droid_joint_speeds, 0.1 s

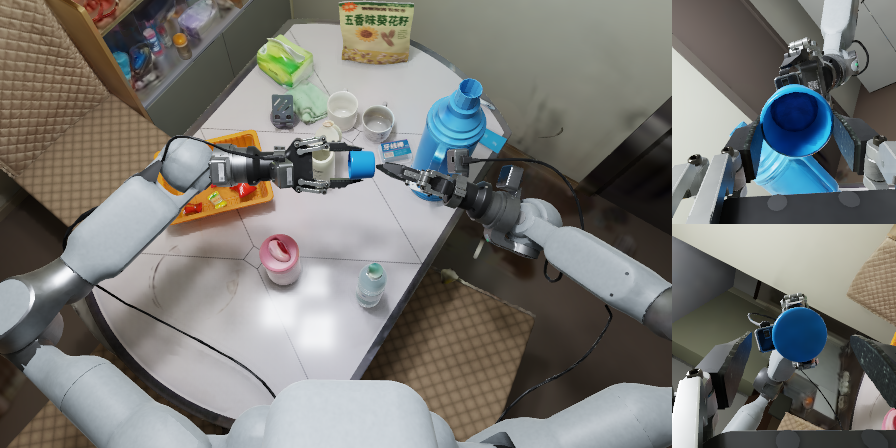R joints -120 -32 62 102 150 -14 -60, 487 -60 379, 22 95 20, 45 8 -89, 76. L joints -18 -35 50 -94 -58 -28 44, 490 -15 380, 6 -100 -1, -79 -4 -62, 50. Camera 76 17 1147, 37 0 -93, 3 -100 1

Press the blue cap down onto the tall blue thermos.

[-0.22, -0.01, 0.35, 0.04, 0.05, 0.05, 0.22, 0.25, 0.00, 0.00, 0.00, 0.00, 0.00, 0.00, 0.00, 0.61]
